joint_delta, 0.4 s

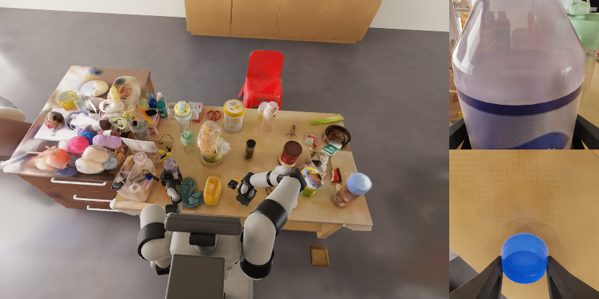R joints -67 25 -112 -79 78 36 3, 326 -155 44, -1 0 -100, 82 -58 -1, 35. L joints 31 5 7 -102 0 -19 -1, 470 256 97, 99 16 -1, 16 -99 1, 66. Camera -165 -45 1263, 56 1 -83, 5 -100 2

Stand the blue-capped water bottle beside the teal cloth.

R518492501520492491497465 L497474514524480483487459
